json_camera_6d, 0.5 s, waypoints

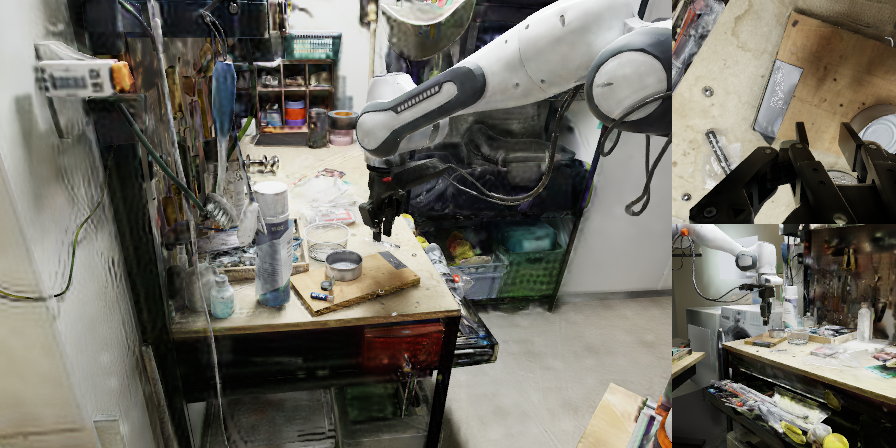R 105 22 1009, 0 90 44, -71 31 -63, 32. Camera 564, 1 -90 -44
{"arm": {"position": [0.105, 0.022, 1.009], "rotation": [0.699, 0.309, -0.645, -0.715, 0.306, -0.629], "gripper": 0.032}}

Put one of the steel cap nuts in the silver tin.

{"arm": {"position": [0.190, 0.047, 1.097], "rotation": [0.472, 0.385, -0.793, -0.882, 0.201, -0.427], "gripper": 0.032}}
